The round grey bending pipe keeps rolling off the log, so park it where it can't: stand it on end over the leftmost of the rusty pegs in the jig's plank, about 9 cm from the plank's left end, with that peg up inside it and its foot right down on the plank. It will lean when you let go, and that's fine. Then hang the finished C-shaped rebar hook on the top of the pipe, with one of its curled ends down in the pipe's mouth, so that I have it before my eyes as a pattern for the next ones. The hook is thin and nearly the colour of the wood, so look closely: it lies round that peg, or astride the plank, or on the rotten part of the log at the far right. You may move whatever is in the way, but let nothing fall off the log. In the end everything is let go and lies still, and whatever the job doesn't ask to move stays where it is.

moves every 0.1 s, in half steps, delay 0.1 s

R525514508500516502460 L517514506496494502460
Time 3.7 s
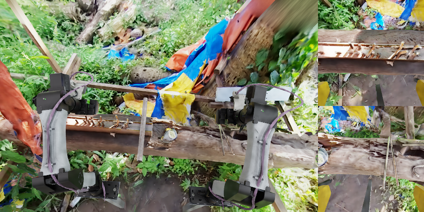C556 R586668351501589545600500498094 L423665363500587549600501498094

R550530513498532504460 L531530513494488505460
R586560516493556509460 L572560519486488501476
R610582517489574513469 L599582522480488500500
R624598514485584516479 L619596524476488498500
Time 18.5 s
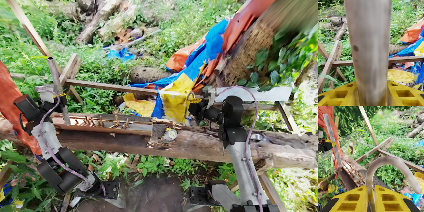C556 R530648363417513555556527578007 L389671385511529595599506486026

R387394493570442495495 L505402508537508527490
R415418494554456499495 L505386510539508530490
R435436494542468500495 L505380510541508530490
R461456492530480501495 L505380510539508530490
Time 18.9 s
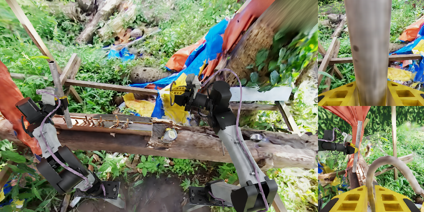C556 R515637365407505537537508593007 L388674385512530595599505487026

R477468490524486502495 L505382510539508530490
R489474491520490502495 L505386508537508529490
R491476491518490502495 L503392506535506527490
R491476493516492502495 L503404506531504525490
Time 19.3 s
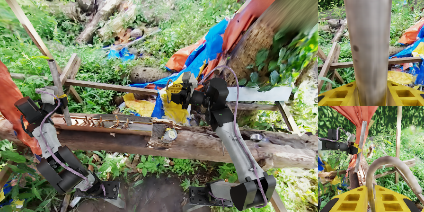C556 R514635364406504534535504594007 L389670386513526596598507484026

R491478493516492502495 L500428504524502522490
R491482495512494503495 L496458504516500515490
R493486495510494503495 L492488505507498507490
R496490496506496501495 L490506505
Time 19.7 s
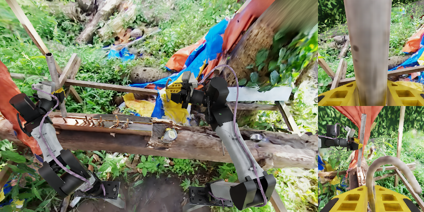C556 R513633364405502532532500595007 L390658386514515598597519483026

R500494498 L490510505
L490512503
L490514503
L490514503
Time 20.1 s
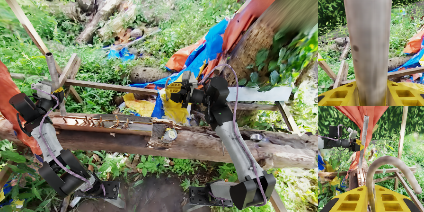C556 R512632363405501530530497595007 L390658386514514598597520483026

L490514503
L492512503
L494512503
L496508500
L498506500
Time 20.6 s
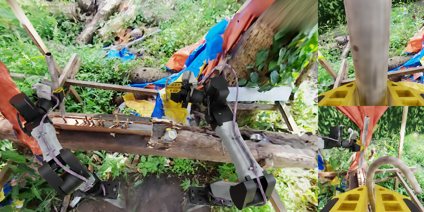C556 R512632363405501530530497595007 L389659387513515598597520485026

L500504500
L500504500
L502504500
hold
L501508494
L501510490502502502490
L499518488
